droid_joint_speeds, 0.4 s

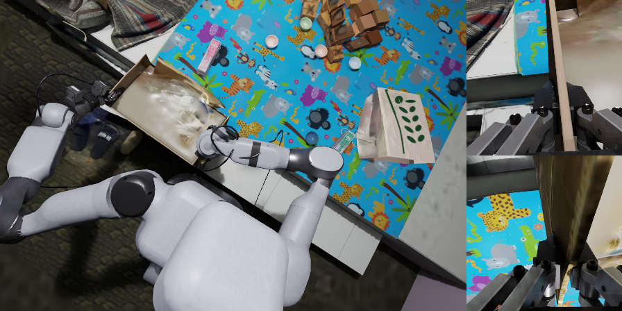R joints 16 92 -74 106 -36 -28 -84, 324 160 267, 40 10 -91, 5 99 13, 11. L joints 139 -46 -82 -96 -55 4 33, 241 615 268, 75 -4 -66, -5 -100 0, 5. Camera 125 89 1253, 14 -5 -99, 54 -84 11

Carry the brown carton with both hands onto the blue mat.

[0.03, -0.01, 0.04, 0.04, 0.02, 0.01, -0.03, 1.00, 0.03, -0.02, -0.07, -0.04, -0.01, 0.04, 0.02, 1.00]
